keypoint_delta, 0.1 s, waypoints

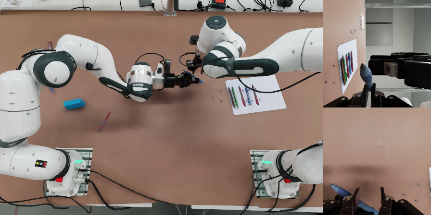R 190 887 493, 0 100 1, 100 0 -1, 40. L 184 897 446, 100 0 -1, 0 -100 1, 10. Camera 1038, 0 95 32, 100 0 0

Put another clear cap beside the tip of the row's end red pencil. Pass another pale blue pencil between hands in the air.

R503500498495500497504500497 L497498500501510500500491500
